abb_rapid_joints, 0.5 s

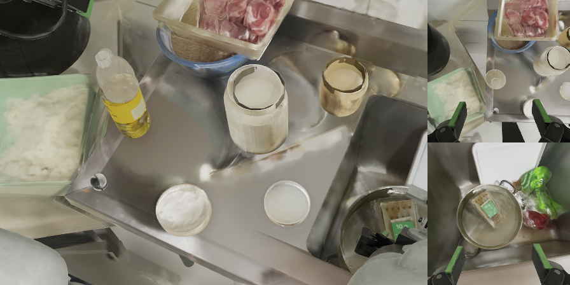R joints -7 -2 60 -157 -76 148 132, 306 -105 96, 57 -14 -81, -15 -99 6, 91. L joints 6 -62 6 -160 2 127 10, 353 446 404, 49 1 -87, 2 -100 -1, 91. Camera -13 -6 891, 42 29 -86, 41 -91 -11
T_ROB_R: MoveAbsJ [-6.9,-2.1,59.6,-156.7,-76.2,148.3,131.7], vmax, fine, tool0;
T_ROB_R: g_MoveTo 90.7;
T_ROB_L: MoveAbsJ [5.5,-61.9,6.0,-159.9,1.8,127.0,10.1], vmax, fine, tool0;
T_ROB_L: g_MoveTo 90.8;

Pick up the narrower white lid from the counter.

T_ROB_R: MoveAbsJ [15.8,29.8,53.4,-140.4,-103.8,116.6,145.5], vmax, fine, tool0;
